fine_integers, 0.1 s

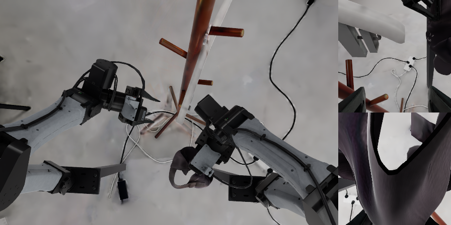R 97 -123 1044, -37 21 -90, 53 85 -2, 34. L 222 45 1087, -11 -89 -44, -94 23 -23, 62. Camera 87 -11 1833, 17 1 -98, 5 -100 0
9746,-12251,104440,-7542,-26013,-1414,3435,22226,4533,108680,12322,-18292,10361,6187

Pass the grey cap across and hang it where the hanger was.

9387,-10264,105920,-6261,-26814,-1029,0,18380,5206,107772,10185,-18632,10668,6294
